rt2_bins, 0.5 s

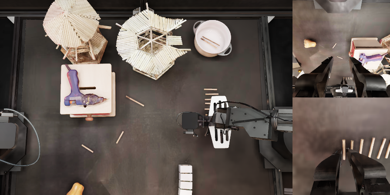R 48 -228 15, 0 -2 -100, 100 0 0, 7. L 12 316 246, 1 -26 -97, 100 2 1, 32. Camera -2 -3 871, 16 -1 -99, -1 -100 1

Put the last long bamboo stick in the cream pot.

0 128 145 161 130 128 124 215 128 128 128 128 128 128 115
